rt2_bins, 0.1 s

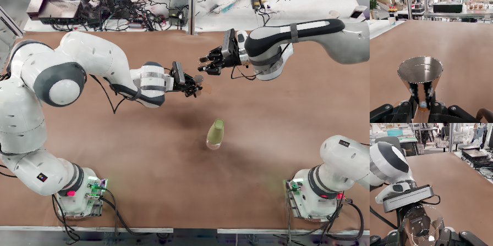R 457 -32 303, 16 85 -51, 98 -18 0, 44. L 455 -27 140, 20 -88 -43, -98 -22 0, 19. Camera -162 23 1024, 42 2 -91, 1 -100 -2

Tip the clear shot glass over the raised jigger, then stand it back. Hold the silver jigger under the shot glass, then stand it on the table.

0 128 128 128 128 128 128 245 128 127 128 128 128 128 255
